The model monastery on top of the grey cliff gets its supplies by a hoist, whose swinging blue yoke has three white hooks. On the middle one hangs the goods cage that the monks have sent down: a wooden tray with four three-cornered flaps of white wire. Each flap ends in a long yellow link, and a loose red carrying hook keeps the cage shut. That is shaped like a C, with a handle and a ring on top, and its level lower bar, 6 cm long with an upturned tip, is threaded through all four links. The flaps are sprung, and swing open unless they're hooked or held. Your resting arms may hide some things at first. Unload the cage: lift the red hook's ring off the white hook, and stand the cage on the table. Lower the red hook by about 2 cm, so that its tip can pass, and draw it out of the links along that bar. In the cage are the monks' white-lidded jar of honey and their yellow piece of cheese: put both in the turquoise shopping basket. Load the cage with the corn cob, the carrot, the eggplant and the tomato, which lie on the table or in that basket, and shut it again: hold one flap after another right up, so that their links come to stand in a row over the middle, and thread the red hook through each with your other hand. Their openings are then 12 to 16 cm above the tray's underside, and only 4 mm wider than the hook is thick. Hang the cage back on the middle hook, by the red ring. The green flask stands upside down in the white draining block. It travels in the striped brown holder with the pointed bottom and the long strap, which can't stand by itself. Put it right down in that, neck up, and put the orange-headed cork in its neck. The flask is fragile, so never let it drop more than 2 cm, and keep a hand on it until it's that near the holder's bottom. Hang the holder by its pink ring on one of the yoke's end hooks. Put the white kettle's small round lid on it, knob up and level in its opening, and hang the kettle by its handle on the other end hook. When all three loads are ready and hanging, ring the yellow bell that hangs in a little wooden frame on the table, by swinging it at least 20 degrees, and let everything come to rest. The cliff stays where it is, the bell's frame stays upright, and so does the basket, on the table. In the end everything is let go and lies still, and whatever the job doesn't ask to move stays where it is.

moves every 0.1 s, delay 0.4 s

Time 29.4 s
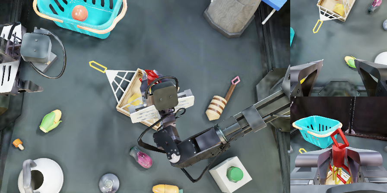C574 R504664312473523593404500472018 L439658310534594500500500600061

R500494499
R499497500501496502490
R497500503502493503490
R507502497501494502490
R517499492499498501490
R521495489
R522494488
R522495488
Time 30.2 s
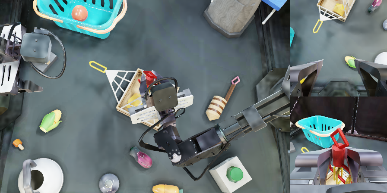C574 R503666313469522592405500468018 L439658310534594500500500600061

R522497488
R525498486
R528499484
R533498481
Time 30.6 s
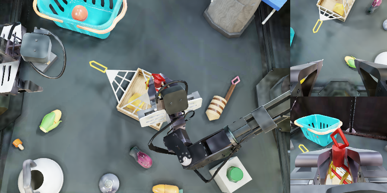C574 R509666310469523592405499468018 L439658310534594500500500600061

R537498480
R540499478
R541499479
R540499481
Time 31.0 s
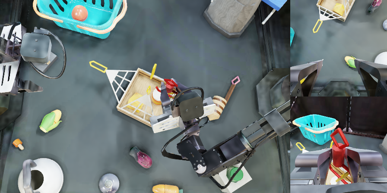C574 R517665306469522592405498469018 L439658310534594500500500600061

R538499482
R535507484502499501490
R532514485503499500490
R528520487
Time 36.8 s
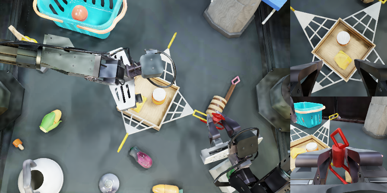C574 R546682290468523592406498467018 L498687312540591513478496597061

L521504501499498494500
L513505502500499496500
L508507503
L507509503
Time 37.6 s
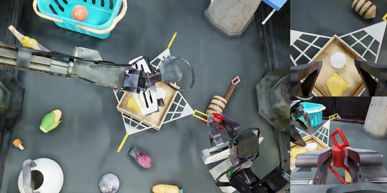C574 R546682290467522592406498467018 L510698312547587513475499597061

L501504504
L500502504
L498497504
L496494503499498500500
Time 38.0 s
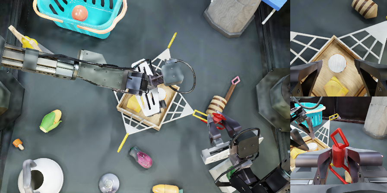C574 R546682290467522592406498467018 L512701312548587513475499597061

L496494503
L497494503
L498493503
L498493503
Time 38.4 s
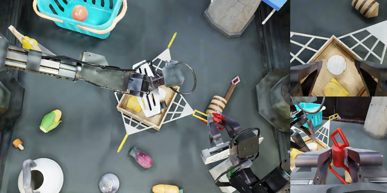C574 R546682290467522592406498467018 L512702312548587513475499597061

L499492503
L499493503
L499493503
L499492503
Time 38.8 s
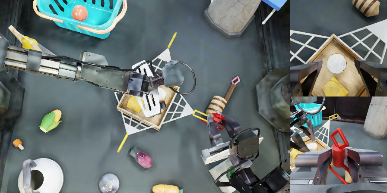C574 R546682290467522592406498467018 L511703312547587513474499597061

L499492503
L499493503
L499493502
L499494503
L499497501
L500497501
L500498501
L500497500
L500497500
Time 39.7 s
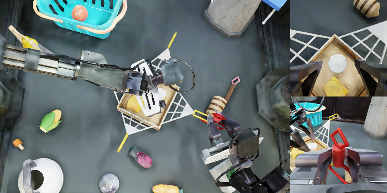C574 R546682290467522592406498467018 L511701312547587513474499596061

L500498501
L500498501
L500497501
L500498501
L500497500
L500498500
L500498500
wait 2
L499509501
L498517501501501500500
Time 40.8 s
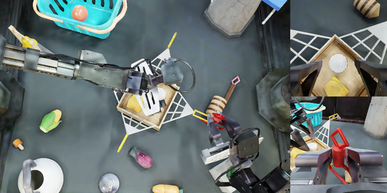C574 R546682290467522592406498467018 L511701312547587513473500596061

L498522500
L498523500
L498523500
L498522500
L498521500
L497520500500501503500
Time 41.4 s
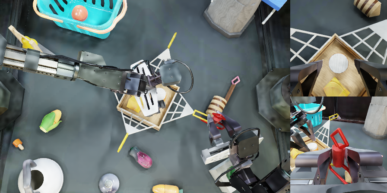C574 R546682290467522592406498467018 L511704313549586514474500597061

L498518500
L498514500
L498512500
L498511500501500502460
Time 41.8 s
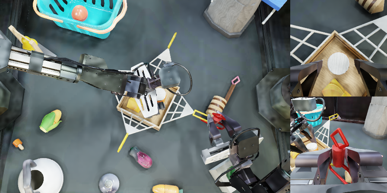C574 R546682290467522592406498467018 L511708313549586513474500597061

L498511500501500502460
L498511499500501502460
L497511499500501503460
L498510499500501502460
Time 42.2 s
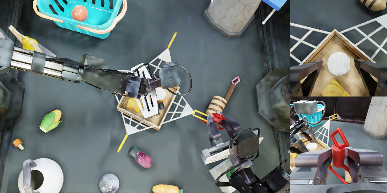C574 R546682290467522592406498467018 L511709313549586513474500597047

L497510499501501502460
L499507498500500502490
L500504498
L500504498
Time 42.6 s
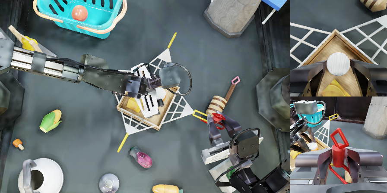C574 R546682290467522592406498467018 L511709313549586513474500596042

L500505498
L501505497
L501505498
L501504498
L501505498
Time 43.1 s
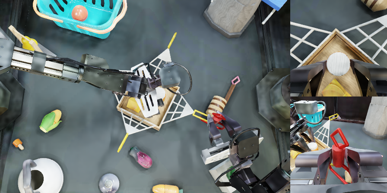C574 R546682290467522592406498467018 L511709313548587513473500596042

L501504498
L501504498
L500504498
L500503498
L500504498
L499505498
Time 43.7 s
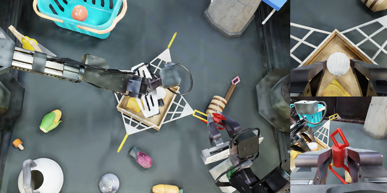C574 R546682290467522592406498467018 L511709313548587513473500596042

L500504498
L501479497499500499490
L502454497
L499434506
L495423515499500496490
L487440526499499497490
L482458532
L478471534499499500490
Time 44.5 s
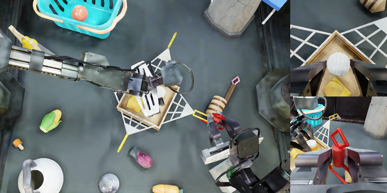C574 R546682290467522592406498467018 L511700313546588513474499597042

L484483521
L480480526
L476473535
L474471541
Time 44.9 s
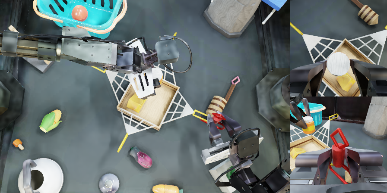C574 R546682290467522592406498467018 L506684322547587512475500597042

L475476540
L477480534499499499490
L485487520
L485490521
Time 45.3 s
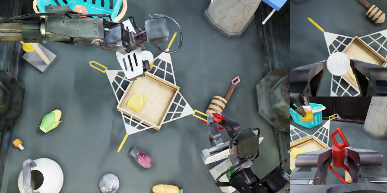C574 R546682290467522592406498467018 L499676333547588512475500597042

L482491525500501499490
L478489533
L483492524
L483496524
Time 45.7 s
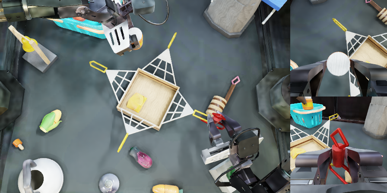C574 R546682290467522592406498467018 L493671343547587511475501597042

L482499526
L478500533
L483500525
L485504522498500500490
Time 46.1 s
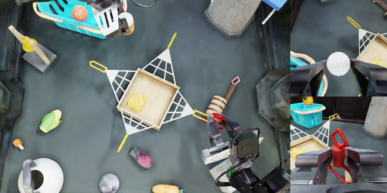C574 R546682290467522592406498467018 L487669353548587512476500597042

L483510524
L480514530
L484513525
L485515524
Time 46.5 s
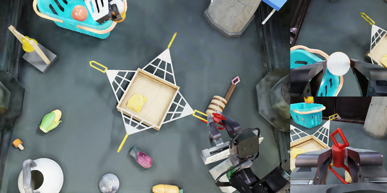C574 R546682290467522592406498467018 L481669363548587511476500597042

L484517526
L480518532
L485515523497499501490
L489522517
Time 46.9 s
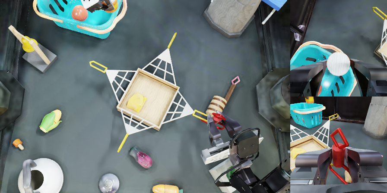C574 R546682290467522592406498467018 L475671372548587511477500597042

L492532514498500500490
L491537517
L492541512
L495545505
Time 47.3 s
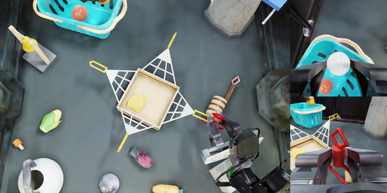C574 R546682290467522592406498467018 L470676382548587510478501597042

L498548498
L499534498
L498532498
L498533497
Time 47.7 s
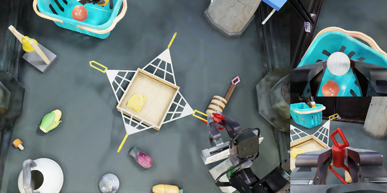C574 R546682290467522592406498467018 L467688386548587510478501598042

L498534498
L497531497
L497524497
L497520497
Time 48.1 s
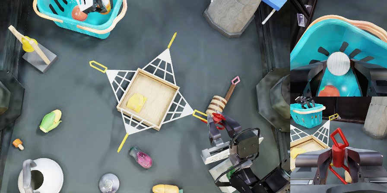C574 R546682290467522592406498467018 L468699386548587510478501598042

L497518498499498501490
L497517498
L497516497
L497513497
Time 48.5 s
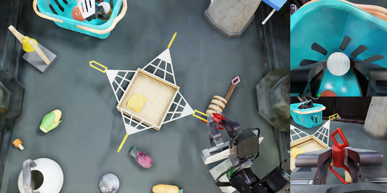C574 R546682290467522592406498467018 L468706386548587510478501598042

L499506497499500500490
L501501497500501500490
L501501497
L501502497
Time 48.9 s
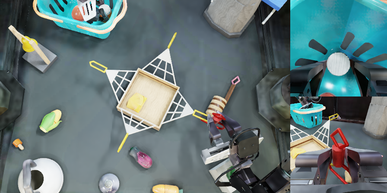C574 R546682290467522592406498467018 L467709387548587511477500597042

L501502496
L501501497
L501502497
L501501497
L500501498
L500502498
L501501497
L501502496
L501502497
L501502497
L500502497
L500502497
L501501497
L500502497
L501502497500500500514
L501502497499500500511
L501501497499500500508
L501501497
L501502496
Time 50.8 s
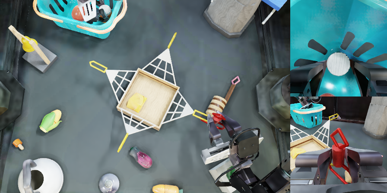C574 R546682290467522592406498467018 L467709387548587511478500597043

L501501497
L501501497
L501501497
L501502497
hold
L501502497
L500501498
L500502498
L500502498
L500501498
L500502498
L500502498
L500501498
L500502498
L501477499501500500500
L501452500
L503430501503501499500
L503423502503501498500
L499431502503504500500
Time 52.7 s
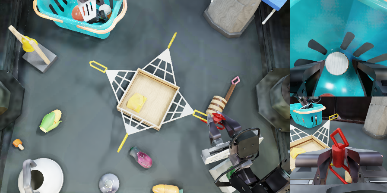C574 R546682290467522592406498467018 L467709386547587511477501597052

L495440503504506502500
L493466504504512505500
L492486504505516507500
L490497505505518508500
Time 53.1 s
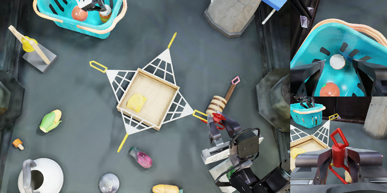C574 R546682290467522592406498467018 L467687386547587511479499598052

L489501506505518508500
L489501506504519508500
L489500506504519508500
L489500506503518508500
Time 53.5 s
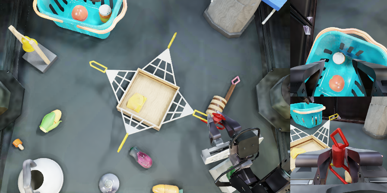C574 R546682290467522592406498467018 L465679386542591507498493600052

L488500505503518507500
L489500504502519507500
L489500505502519507500
L489501505501519507500
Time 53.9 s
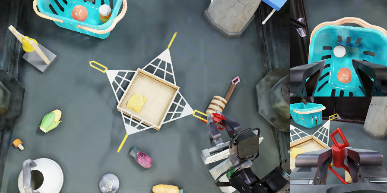C574 R546682290467522592406498467018 L462680386533594502524490596052

L488501505501519507500
L488500505500519507505
L488500505500519507500
L488500505499519506500
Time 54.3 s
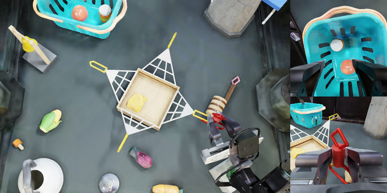C574 R546682290467522592406498467018 L458680386525597496549491587052

L488501504498520506500
L488501504498519506500
L487500504498519506500
L488500503497519506500
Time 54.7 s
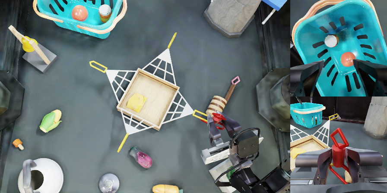C574 R546682290467522592406498467018 L455680387515598491571495571056

L488500503496520506500
L488500503495520506500
L487500504495519506500
L486500504495518506500
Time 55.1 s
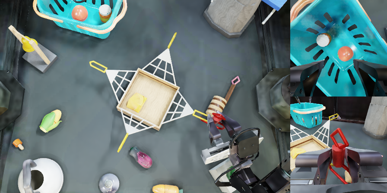C574 R546682290467522592406498467018 L452681387505599486587503550056

L487501504494519506500
L488502503493519506500
L490502502492519505500
L491516501494512504500
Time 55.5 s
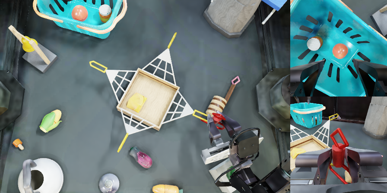C574 R546682290467522592406498467018 L448681387494598481596511525056

L491530500496505503500
L491536500498501502500
L492525499
L493522499
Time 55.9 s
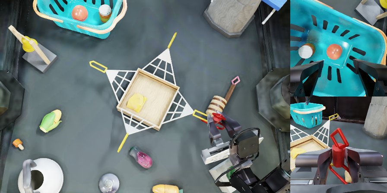C574 R546682290467522592406498467018 L446683387484596476598517502056

L493522500
L494523500
L494519499
L494516499
